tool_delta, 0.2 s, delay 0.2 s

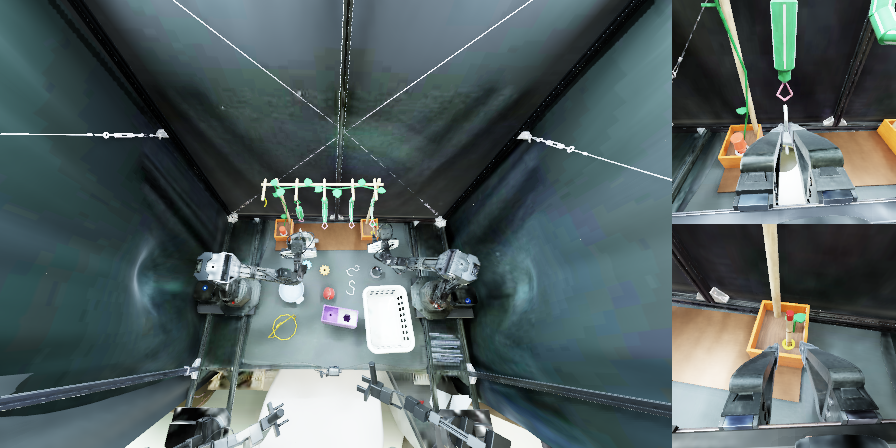R 231 1150 511, -17 49 86, 98 0 20, 23. L -143 1032 450, -1 18 98, 100 -1 2, 3. Camera 1254, 2 90 44, 100 -2 0

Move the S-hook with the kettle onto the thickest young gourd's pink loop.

R516477460509512498514 L514524480500501499497
